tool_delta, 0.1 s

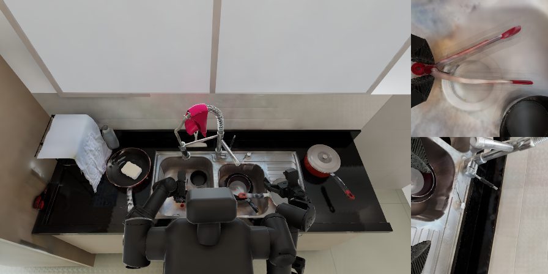R 361 1150 546, -21 57 79, 96 -3 28, 95. L -120 1529 529, -1 100 8, 100 1 -3, 17. Camera 1569, 1 83 56, 100 -2 0

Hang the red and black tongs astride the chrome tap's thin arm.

L499505464495502498483
